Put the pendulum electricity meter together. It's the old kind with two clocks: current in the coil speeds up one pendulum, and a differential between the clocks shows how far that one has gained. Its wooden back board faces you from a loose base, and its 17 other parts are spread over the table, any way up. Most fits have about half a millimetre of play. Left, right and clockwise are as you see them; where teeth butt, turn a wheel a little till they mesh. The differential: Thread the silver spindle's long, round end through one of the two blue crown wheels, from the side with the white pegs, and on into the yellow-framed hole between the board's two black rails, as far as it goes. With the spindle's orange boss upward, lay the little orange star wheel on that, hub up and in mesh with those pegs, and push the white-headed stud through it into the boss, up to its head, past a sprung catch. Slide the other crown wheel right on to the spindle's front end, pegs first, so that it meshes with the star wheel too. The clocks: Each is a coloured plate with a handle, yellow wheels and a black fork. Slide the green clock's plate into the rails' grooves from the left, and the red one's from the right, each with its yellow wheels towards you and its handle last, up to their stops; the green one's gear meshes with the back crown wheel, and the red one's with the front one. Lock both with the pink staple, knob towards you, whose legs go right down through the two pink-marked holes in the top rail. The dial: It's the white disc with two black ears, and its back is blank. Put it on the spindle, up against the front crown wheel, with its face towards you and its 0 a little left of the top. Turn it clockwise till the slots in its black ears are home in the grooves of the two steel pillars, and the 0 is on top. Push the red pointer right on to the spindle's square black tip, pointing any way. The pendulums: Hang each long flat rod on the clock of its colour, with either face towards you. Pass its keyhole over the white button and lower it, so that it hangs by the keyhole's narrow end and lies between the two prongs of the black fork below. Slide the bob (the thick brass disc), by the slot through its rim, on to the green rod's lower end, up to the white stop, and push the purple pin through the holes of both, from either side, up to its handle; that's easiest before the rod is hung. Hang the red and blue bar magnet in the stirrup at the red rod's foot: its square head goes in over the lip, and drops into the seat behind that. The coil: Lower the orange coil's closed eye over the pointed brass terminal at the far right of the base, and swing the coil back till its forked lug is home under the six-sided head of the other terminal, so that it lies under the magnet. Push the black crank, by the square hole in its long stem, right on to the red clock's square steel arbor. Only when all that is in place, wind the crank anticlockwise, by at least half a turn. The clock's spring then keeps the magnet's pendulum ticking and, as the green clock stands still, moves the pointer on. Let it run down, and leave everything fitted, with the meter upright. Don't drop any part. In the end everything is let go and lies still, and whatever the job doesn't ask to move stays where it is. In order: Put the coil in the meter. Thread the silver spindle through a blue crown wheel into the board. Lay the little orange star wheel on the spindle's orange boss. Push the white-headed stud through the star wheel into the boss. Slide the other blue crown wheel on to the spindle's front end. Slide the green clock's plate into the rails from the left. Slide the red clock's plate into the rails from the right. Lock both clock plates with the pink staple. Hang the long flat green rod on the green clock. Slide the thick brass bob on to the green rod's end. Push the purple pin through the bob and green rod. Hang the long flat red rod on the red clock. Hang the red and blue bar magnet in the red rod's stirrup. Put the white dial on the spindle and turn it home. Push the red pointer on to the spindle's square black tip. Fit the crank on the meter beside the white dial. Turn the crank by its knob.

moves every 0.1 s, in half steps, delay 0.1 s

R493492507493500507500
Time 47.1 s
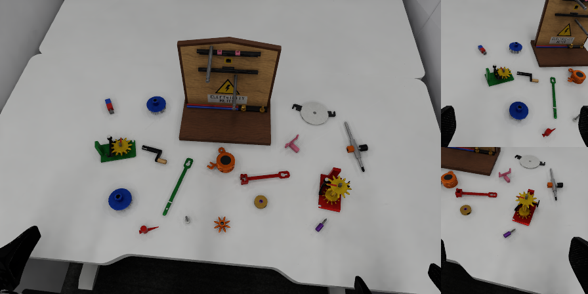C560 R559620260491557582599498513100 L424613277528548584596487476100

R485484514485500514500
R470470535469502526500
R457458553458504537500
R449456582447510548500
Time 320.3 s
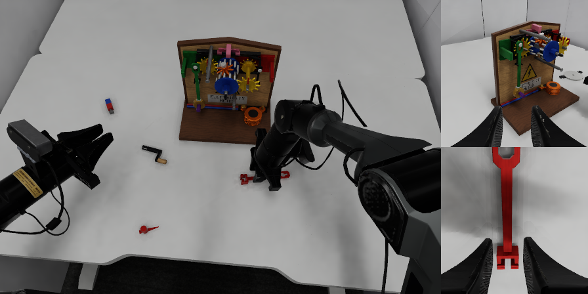C560 R521674323477597495513498401023 L448625323563517575577500436022

R494522497
R494522497
R496516498
R498510498
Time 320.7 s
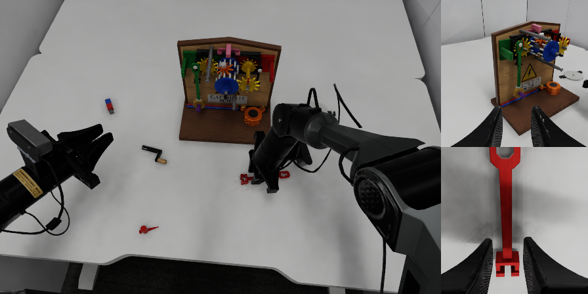C560 R521677323477597495513498401023 L448625323563517575577500436022

R498506498
R498506498
R498506498
R498504498
R498504498
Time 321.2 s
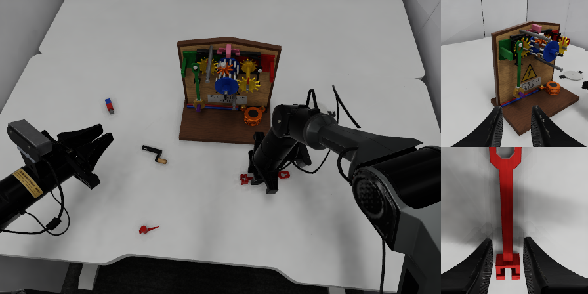C560 R520677323477597495513498401023 L448625323563517575577500436022

hold
hold
hold
hold
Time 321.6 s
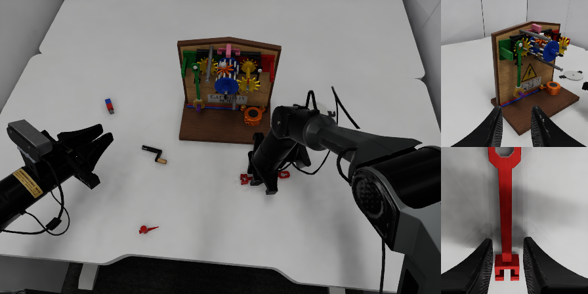C560 R520678322477597496513499401023 L448625323563517575577500436022

R502500500500500500477
R502500500500500500477
R500500500500500500489
R500500500500500500494
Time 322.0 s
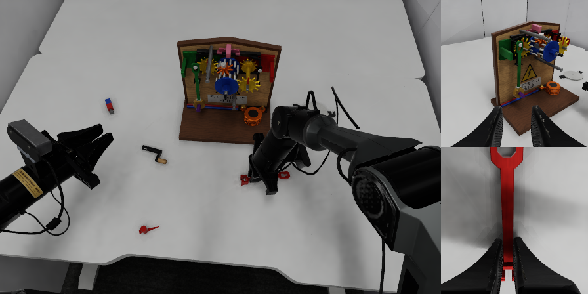C560 R520678322477597496513499401007 L448625323563517575577500436022

R500500500500500500494
R500500500500500500494
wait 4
R500480500
R500460500
R496436502510492501494
R492414505521484504494
R489440511545468503494
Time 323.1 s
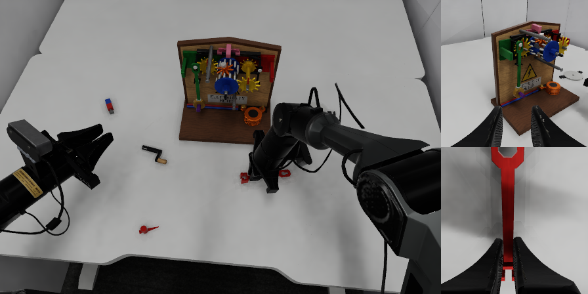C560 R520673323476597498514501401007 L448625323563517575576500436022

R489476511563454501494
R487504526578446496494
R486508540584446491494
R486496556587450483494
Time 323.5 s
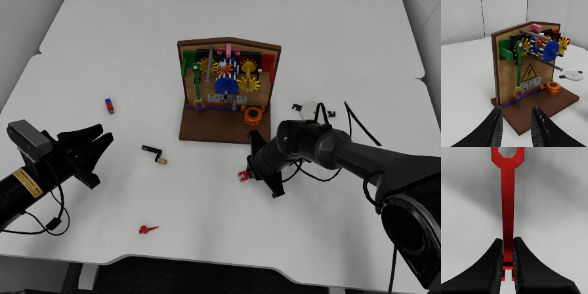C560 R518670323473594520538530412007 L448625323563517575576500436022

R487486566590454476494
R489472570587462470494
R494470553563474473494
R502470552563478465494
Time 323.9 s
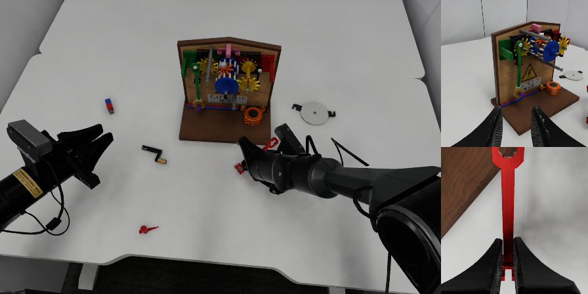C560 R516670331474580553561557445007 L448625323563517575576500436022

R514468551565482455494
R518460554574480444494
R524448552575484433494
R529438547575490430494
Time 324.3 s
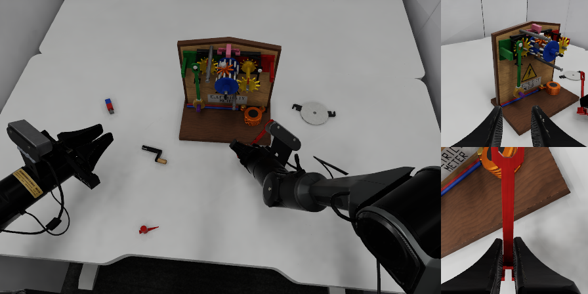C560 R518667339484563576580553473007 L448625323563517575576500436022

R535428541570498424494
R536422536568502422494
R530422551557508431494
R523424566548510444494
